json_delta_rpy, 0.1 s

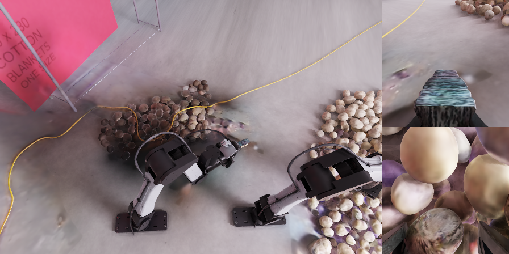R 77 -609 74, 6 -27 -96, -69 -71 16, 61. L 278 -177 69, 54 -81 -20, -84 -53 -11, 23. Camera -166 25 929, 55 0 -84, -4 -100 -2

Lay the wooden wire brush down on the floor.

{"right": {"position": {"x": -1.4, "y": 6.6, "z": 6.1}, "rotation": {"roll": 1.5, "pitch": 0.2, "yaw": 0.1}}, "left": {"position": {"x": -1.9, "y": -0.1, "z": -8.0}, "rotation": {"roll": 0.3, "pitch": 0.5, "yaw": 0.2}, "grip": 0.00}}
